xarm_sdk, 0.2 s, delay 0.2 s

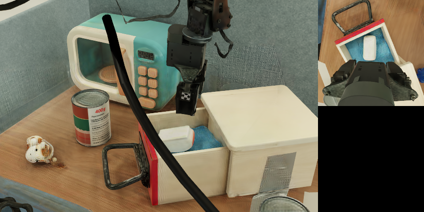R 306 -55 143, 0 8 -100, 95 30 2, 50. Camera -130 -258 418, 74 43 -52, 50 -86 0
arm.set_servo_cartesian([305.8, -55.4, 142.8, 178.8, -4.2, 107.6])
arm.set_gripper_position(840)

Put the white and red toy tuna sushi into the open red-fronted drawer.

finish()
